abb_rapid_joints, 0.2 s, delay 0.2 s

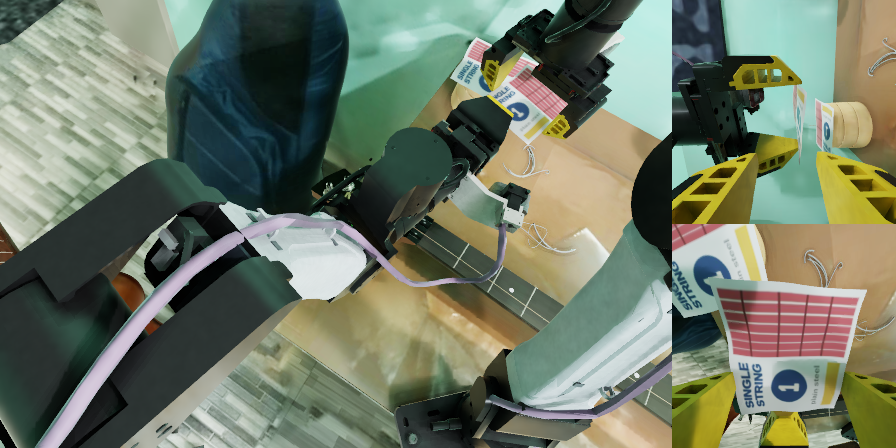R joints -19 110 101 -81 0 40, 340 -347 148, -1 0 -100, -86 -51 1, 79. L joints -59 127 69 56 0 90, 308 -285 154, 51 -86 -2, -1 1 -100, 45. Camera 56 -12 545, 37 -17 -91, -20 -98 10
T_ROB_R: MoveAbsJ [-19.4,110.1,100.6,-81.0,-0.1,40.3], vmax, fine, tool0;
T_ROB_R: g_MoveTo 78.5;
T_ROB_L: MoveAbsJ [-59.3,126.8,69.4,56.2,-0.2,89.9], vmax, fine, tool0;
T_ROB_L: g_MoveTo 44.5;

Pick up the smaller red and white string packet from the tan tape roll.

T_ROB_R: g_MoveTo 67.7;
T_ROB_L: MoveAbsJ [-59.3,132.7,75.2,57.0,0.3,90.0], vmax, fine, tool0;
T_ROB_L: g_MoveTo 43.9;
